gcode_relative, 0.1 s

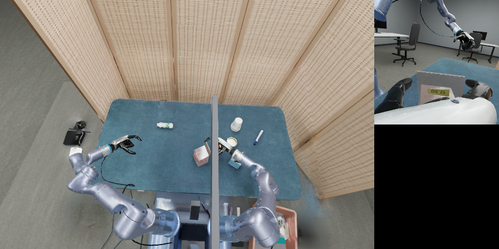R 416 -76 165, -40 91 -3, 91 41 12, 89, tips -2 80 135, -9 153 141, -21 78 98, -34 85 78, -49 82 68. L 382 356 194, -18 -94 -29, 96 -10 -26, 91, tips -11 74 138, -1 151 141, 12 80 93, 28 85 80, 45 83 72. Camera -24 42 1208, 50 2 -87, 7 -100 2

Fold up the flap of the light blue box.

T1 G91 G1 X0.8 Y-1.3 Z1.6 A0.0 B0.0 C0.0 S95.8
T2 G91 G1 X0.0 Y0.0 Z0.0 A0.0 B0.0 C0.0 S95.8
